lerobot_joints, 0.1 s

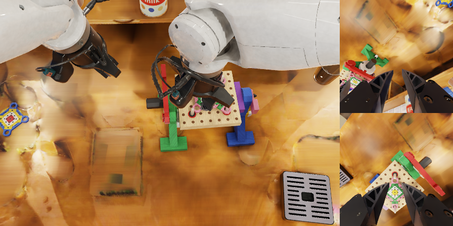R joints 37 -77 -44 -96 43 9 59, 400 -34 189, 2 0 -100, 67 74 1, 31. L joints -56 -66 71 -100 57 -38 17, 465 164 220, 21 -17 -96, 67 74 1, 31. Camera 94 39 784, 42 -1 -91, -4 -100 0
{"right_j1.pos": 37.5, "right_j2.pos": -76.8, "right_j3.pos": -43.9, "right_j4.pos": -96.2, "right_j5.pos": 42.9, "right_j6.pos": 8.8, "right_j7.pos": 59.4, "right_grip.pos": 34, "left_j1.pos": -55.6, "left_j2.pos": -66.3, "left_j3.pos": 71.5, "left_j4.pos": -100.2, "left_j5.pos": 56.9, "left_j6.pos": -37.5, "left_j7.pos": 16.6, "left_grip.pos": 34}

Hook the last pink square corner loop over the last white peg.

{"right_j1.pos": 36.5, "right_j2.pos": -77.1, "right_j3.pos": -44.3, "right_j4.pos": -96.3, "right_j5.pos": 42.5, "right_j6.pos": 9.0, "right_j7.pos": 58.6, "right_grip.pos": 34, "left_j1.pos": -55.6, "left_j2.pos": -66.3, "left_j3.pos": 71.5, "left_j4.pos": -100.2, "left_j5.pos": 56.9, "left_j6.pos": -37.5, "left_j7.pos": 16.6, "left_grip.pos": 35}
